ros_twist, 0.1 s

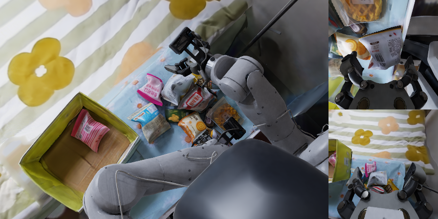R 459 -236 244, 81 14 -57, 16 -99 -1, 121. L 162 -141 62, 7 -20 -98, -100 -3 -6, 120. Camera 223 29 1179, 14 -12 -98, -66 -75 0

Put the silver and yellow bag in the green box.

right_twist: {linear: {x: 0.000, y: 0.000, z: 0.000}, angular: {x: 0.00, y: 0.00, z: 0.00}}
right_gripper: {position: 0.121}
left_twist: {linear: {x: 0.009, y: -0.005, z: -0.026}, angular: {x: 0.00, y: 0.00, z: 0.00}}
left_gripper: {position: 0.121}
